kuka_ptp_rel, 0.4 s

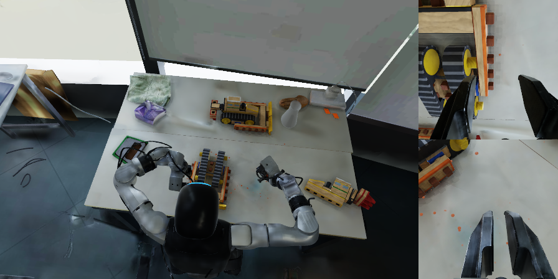R joints -19 -104 28 -14 77 19 28, 296 -233 109, 59 42 -69, 63 -77 7, 9. L joints -97 64 -83 -8 4 -43 -73, 256 89 108, 9 -11 -99, 15 98 -9, 40. Camera -153 -39 1107, 51 3 -86, 7 -100 0

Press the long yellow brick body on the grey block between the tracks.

R: PTP_REL {A1 1.83, A2 -4.55, A3 1.26, A4 6.96, A5 12.17, A6 0.16, A7 -4.92}
L: PTP_REL {A1 -0.04, A2 -0.14, A3 0.01, A4 0.39, A5 -0.04, A6 -0.58, A7 0.04}
L: GRIP(39.6)
